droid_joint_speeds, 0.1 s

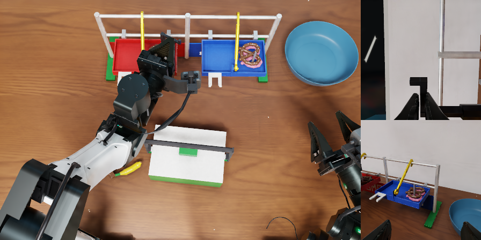R joints -31 31 11 17 -54 -2, 259 -253 238, 93 36 -3, 37 -93 0, 59. L joints -25 94 42 50 -3 87, 441 63 234, 93 -36 -3, -3 -1 -100, 5. Camera 28 32 901, 33 1 -94, 1 -100 -1

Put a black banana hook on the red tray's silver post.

[0.00, 0.00, 0.00, 0.00, 0.00, 0.00, 0.35, 0.00, 0.04, -0.03, 0.06, 0.00, 0.00, 1.00]
